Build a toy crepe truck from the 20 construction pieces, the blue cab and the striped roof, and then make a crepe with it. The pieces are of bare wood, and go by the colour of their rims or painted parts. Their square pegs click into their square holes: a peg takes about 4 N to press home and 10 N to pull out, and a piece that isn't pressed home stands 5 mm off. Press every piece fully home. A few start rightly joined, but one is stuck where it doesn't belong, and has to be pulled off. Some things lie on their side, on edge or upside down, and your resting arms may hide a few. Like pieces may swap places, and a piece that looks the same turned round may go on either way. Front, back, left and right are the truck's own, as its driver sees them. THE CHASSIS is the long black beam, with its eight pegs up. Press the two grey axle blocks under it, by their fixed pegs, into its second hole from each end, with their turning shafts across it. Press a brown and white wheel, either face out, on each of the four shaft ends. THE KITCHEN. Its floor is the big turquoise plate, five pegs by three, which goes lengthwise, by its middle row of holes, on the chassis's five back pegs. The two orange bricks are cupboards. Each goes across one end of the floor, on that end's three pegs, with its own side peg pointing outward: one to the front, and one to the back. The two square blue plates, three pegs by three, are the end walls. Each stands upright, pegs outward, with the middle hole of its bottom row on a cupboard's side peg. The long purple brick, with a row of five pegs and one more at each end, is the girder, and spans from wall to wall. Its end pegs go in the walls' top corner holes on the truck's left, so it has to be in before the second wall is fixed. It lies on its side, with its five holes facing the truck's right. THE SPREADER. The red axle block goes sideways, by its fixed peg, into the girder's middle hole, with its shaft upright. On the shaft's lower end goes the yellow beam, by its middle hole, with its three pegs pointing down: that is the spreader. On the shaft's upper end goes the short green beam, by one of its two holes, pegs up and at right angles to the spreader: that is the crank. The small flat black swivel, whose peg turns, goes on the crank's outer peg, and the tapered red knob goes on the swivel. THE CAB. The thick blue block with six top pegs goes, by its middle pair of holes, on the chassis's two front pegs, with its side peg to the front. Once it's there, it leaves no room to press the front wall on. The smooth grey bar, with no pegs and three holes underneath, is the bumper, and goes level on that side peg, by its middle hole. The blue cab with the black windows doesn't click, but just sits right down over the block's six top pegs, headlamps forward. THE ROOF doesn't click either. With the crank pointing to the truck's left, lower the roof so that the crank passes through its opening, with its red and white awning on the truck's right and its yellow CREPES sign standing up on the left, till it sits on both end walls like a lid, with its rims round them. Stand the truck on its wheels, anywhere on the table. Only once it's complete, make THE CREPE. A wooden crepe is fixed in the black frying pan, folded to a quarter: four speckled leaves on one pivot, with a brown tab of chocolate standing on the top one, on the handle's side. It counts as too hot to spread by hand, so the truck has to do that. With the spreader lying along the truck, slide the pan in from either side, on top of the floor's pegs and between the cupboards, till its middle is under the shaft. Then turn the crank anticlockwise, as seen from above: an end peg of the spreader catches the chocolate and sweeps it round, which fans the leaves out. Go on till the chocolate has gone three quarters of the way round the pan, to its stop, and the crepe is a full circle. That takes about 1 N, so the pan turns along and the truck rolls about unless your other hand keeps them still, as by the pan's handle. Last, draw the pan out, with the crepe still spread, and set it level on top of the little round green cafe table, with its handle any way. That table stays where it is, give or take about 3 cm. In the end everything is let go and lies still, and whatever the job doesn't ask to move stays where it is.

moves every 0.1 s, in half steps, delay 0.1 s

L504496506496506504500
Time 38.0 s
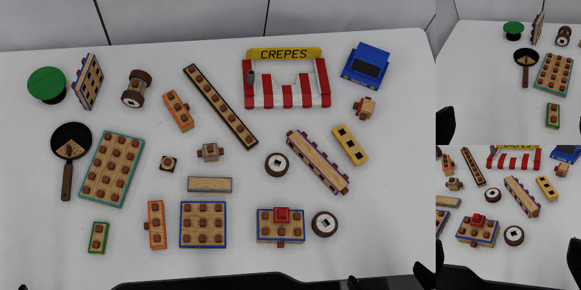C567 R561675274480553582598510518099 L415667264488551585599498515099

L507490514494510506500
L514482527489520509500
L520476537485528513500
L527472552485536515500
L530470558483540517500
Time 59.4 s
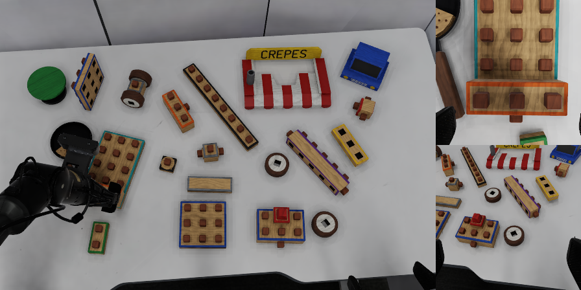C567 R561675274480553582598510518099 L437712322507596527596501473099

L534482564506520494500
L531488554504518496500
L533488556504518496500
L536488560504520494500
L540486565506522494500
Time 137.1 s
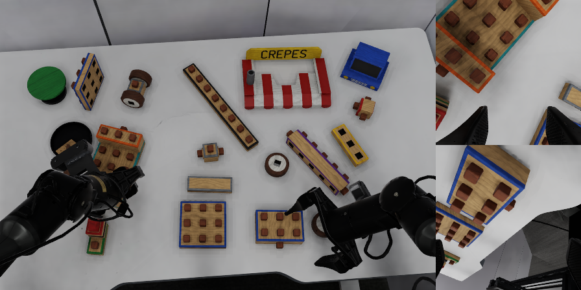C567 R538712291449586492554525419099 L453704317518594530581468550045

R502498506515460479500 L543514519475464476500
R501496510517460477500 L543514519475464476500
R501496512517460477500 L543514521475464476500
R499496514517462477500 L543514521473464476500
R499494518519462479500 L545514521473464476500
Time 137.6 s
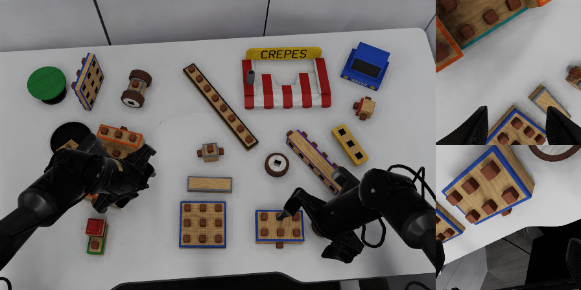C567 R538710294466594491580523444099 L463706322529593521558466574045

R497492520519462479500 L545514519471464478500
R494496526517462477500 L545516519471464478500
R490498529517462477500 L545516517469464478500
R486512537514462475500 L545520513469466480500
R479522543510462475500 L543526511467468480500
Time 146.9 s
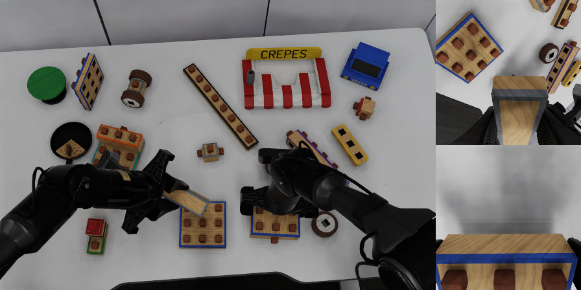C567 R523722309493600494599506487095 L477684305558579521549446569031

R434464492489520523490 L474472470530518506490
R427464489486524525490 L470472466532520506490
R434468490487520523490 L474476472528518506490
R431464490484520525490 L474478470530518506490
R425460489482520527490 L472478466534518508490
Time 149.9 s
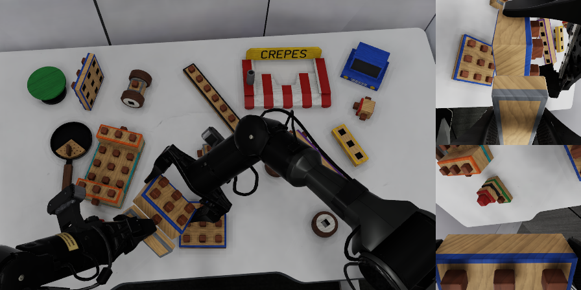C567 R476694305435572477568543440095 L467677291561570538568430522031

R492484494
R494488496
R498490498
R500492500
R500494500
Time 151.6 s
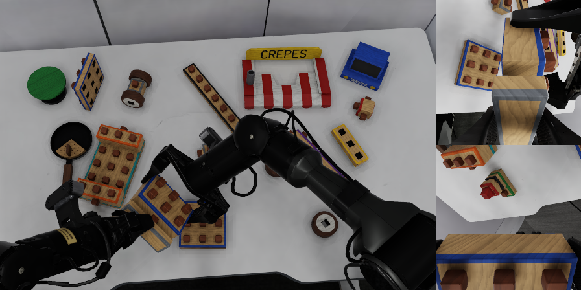C567 R475693304433571477567544440095 L466678293560571538568430522031

L506500504
L506500502
L506498502
L506498502
L504500502
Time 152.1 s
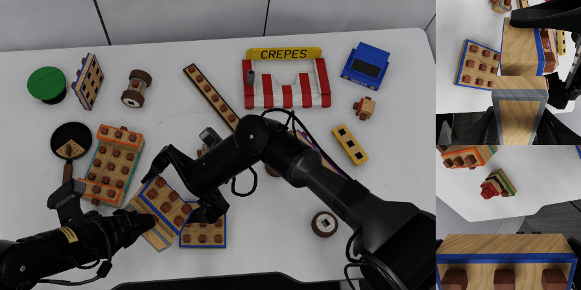C567 R475693304433571477567544440095 L467678293560570538568430522031

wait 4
L502500498
hold
L502500500
hold
L502502502
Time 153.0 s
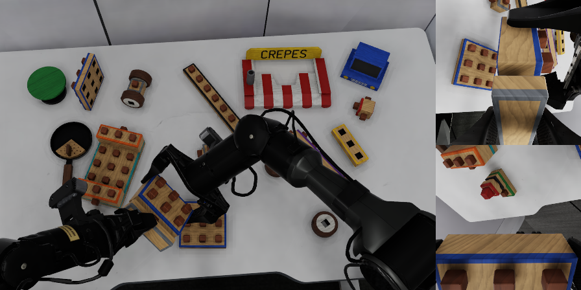C567 R475693304433571477567544440095 L467678293561570537568430522031

hold
L502502502
L502502502
L502502504
L502504504
L504504506
L504506508
L502504506
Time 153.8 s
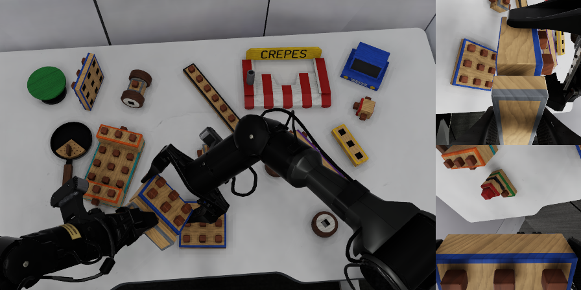C567 R475693304433571477567544440095 L468678294561570537568430523031

L500504502
hold
hold
R495492488498496502490 L500506508
R488482475496492504490 L499510514502498500490
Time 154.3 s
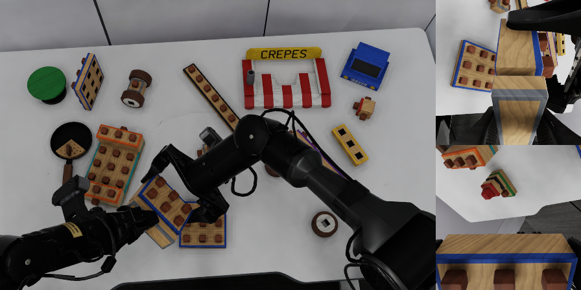C567 R475693304433571477567544440095 L468678295561570537568430522031

R484476467496490506490 L497512516
R481470459494488508490 L497512518502494500490
R481472459496488508490 L497510516504494500490
R484476463496490506490 L495508514502494502490
R484476463496490506490 L495506514504494502490
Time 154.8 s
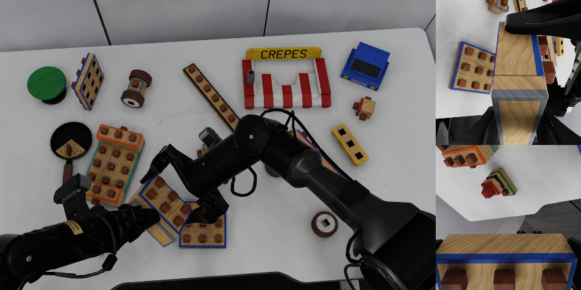C567 R475692304433571477567544440095 L468679295561570537567429522031

R484474461494490506490 L495504514504494500490
R488482469496492504490 L495504510502496500490
R491486477496494504490 L496502508
R493490484496496502490 L498502506
R495494488 L500502504500498500490
R495494488 L498504506
R496496492498498500490 L498504504
R500500496 L500502502
R502502500 L500502502500500500490
R504504504498500498490 L500502500
R502504502
R502504502
R502504502
R502504502
R502504502
R502504502
R502504502
R502502502
R502502502
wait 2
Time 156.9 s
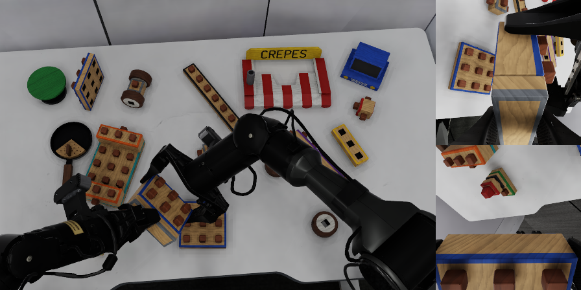C567 R475692304433571476567544440095 L469679295561570537567429522031

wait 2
L500500500500500500516
L500500500500500500516
L500500500500500500513
R500502508
R499502510 L500502496
R500502508 L500502496
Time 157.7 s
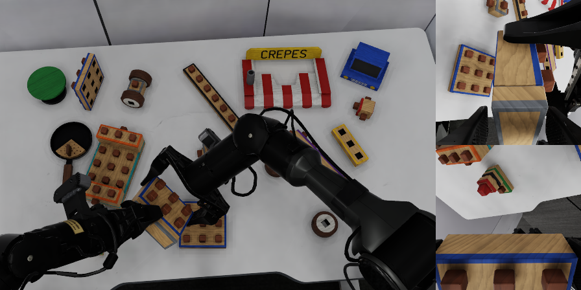C567 R475692303434571475568542440095 L468679296561569538567429522045

R500502508 L500500496
R500502506 L491490489
R500500504 L483480485
L469464476
L460450473
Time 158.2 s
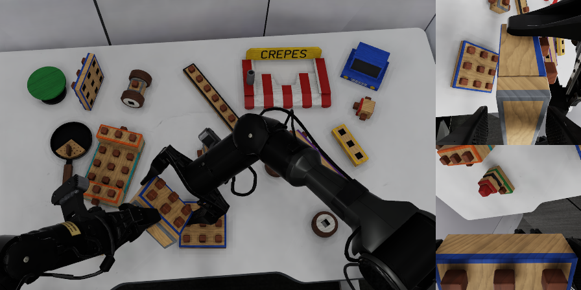C567 R475692303434571475568543440095 L466677293561570537567429523045

L469458480
L483476489
L492488496
L496490500
L496490502
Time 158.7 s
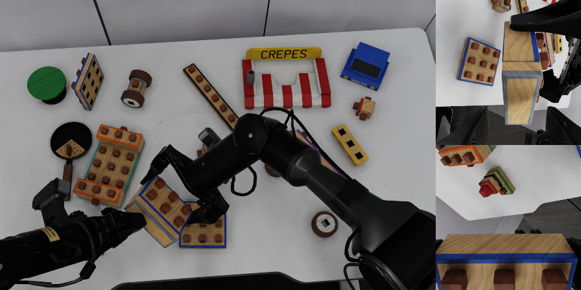C567 R475692303434571475568543440095 L463674291561570536567429523045

L496490502
L498492500
L498494500
hold
hold
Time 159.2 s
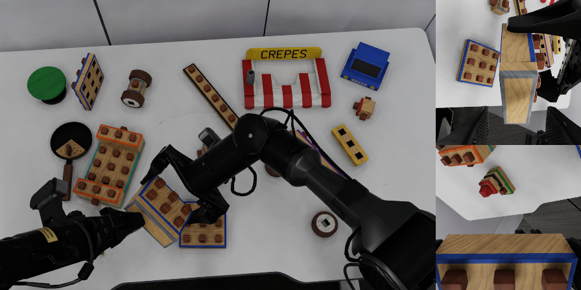C567 R475692303434571475568543440095 L463672291561570537567429522045

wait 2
R518504505508498498490 L490502505504502504500
R537506510514496497490 L477506511509504509500
R561510516522490493490 L463510516517506513500
R581512523529488492490 L455514515521508517500
R573510521525490491490 L463514510517508515500
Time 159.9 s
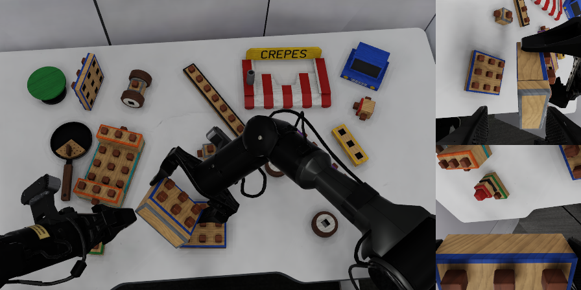C567 R484693305437575480572547449095 L456673295556571543573433514045

R575512519525488491490 L463516508515510515500
R579514517527486490490 L459516508517510515500
R583516515527486488490 L457518507519510517500
R585522519529484486490 L456518505519510519500
R585526523529482484490 L454518505519512519500
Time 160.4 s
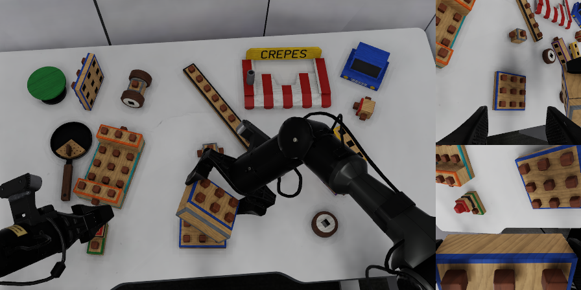C567 R499695308442581487578550463095 L447675297550571549581441503045

R579526525527482486490 L458516503517512517500
R578528529525482484490 L460514502519512519500
R578530533523480481490 L458514499519510519500
R574528533521480483490 L462514500517510519500
R576530531521480481490 L462514498517510519500
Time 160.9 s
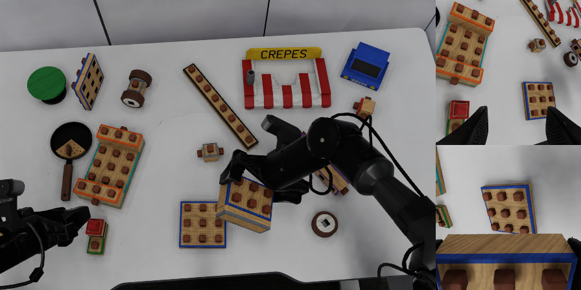C567 R514700314452587494587547482095 L437677298542571556589455490045

R580532529521478481490 L460514498519510521500
R576530527519478481490 L464514496517510519500
R581530525517476479490 L464514496517510521500
R585530521517476479490 L464512496517512523500
R581530519515476479490 L468512496515510521500
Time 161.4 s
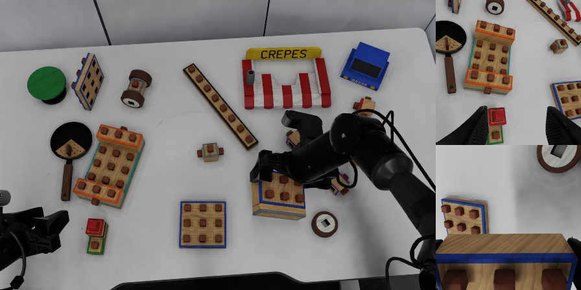C567 R529705320462593500593538502095 L428679297534571562594473480045

R583532515513476479490 L468510494515510521500
R587530513511474479490 L466512492515510523500
R583528511509474479490 L470510492513510521500
R586528507509472479490 L474510492511510519500
R588530505507472476490 L478508493511508517500
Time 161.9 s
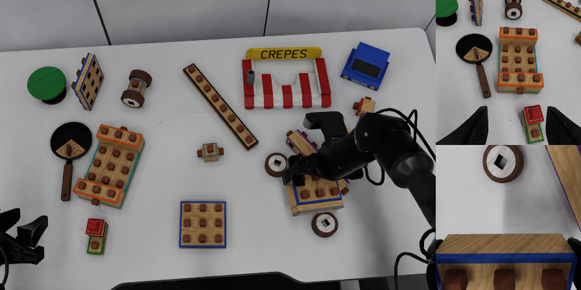C567 R545709323474596503595525521095 L420680296524569568596492473045

R582530503505474478490 L484508495511506515500
R584532505503472478490 L494506496507504508500
R588534507503470478490 L502506498
R584532507501472480490 L504504500
R583534513499472480490 L506504500
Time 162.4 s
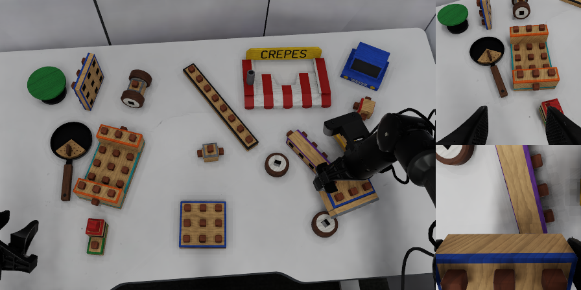C567 R562714325487599503590511541095 L417680295520568570595503470045

R583536519497472480490 L506504500
R584534527499472480490 L506504500
R584534531499472482490 L504502502
R578532529499474484490
R569530522497476486490
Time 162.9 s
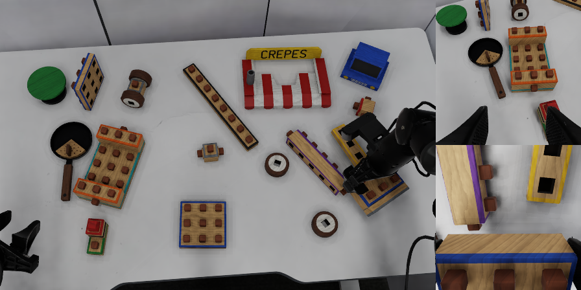C567 R577720329496600500582503557095 L418681295521567571596501470045

R559524518499480488490
R541516513498488492490
R533518510498490492490
R528520508498492494490
R528522508498492494490
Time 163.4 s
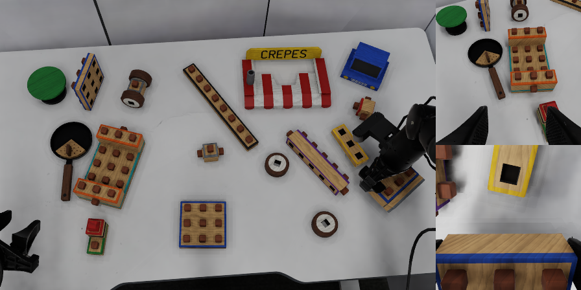C567 R583723331500600499578500563095 L418681295521567571596501470045

R526520508498494494490
R524518507498494494490
R524516505498494494490
R524516505498494496490
R522516505500496496490
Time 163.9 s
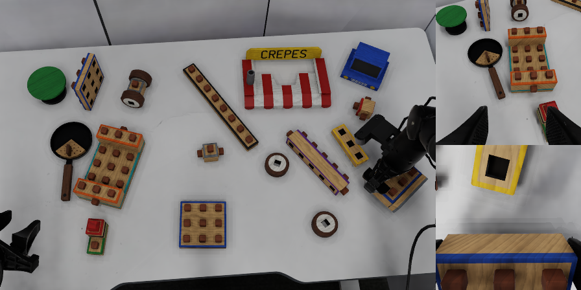C567 R586726332502600498575500566095 L418681295521567571596501470045

R518512505
R514508503
R512508501
R510508499
R510506499
